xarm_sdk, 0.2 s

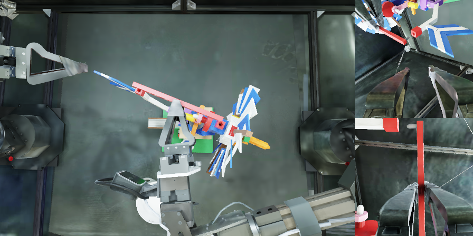R 53 3 335, 99 13 -8, 7 10 99, 7. L 112 163 361, 1 -81 -58, 31 56 -77, 25. Camera 2 -4 694, 9 2 -100, 1 -100 -2
right.set_servo_cartesian([53.4, 3.1, 335.4, 94.5, 5.2, 97.7])
right.set_gripper_position(106)
left.set_servo_cartesian([111.9, 162.9, 361.4, -127.1, 14.7, 169.7])
left.set_gripper_position(356)

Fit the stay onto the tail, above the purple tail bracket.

right.set_servo_cartesian([53.1, 4.4, 333.0, 93.8, 5.6, 97.9])
right.set_gripper_position(0)
left.set_servo_cartesian([111.8, 162.7, 361.1, -127.2, 14.6, 169.7])
left.set_gripper_position(355)
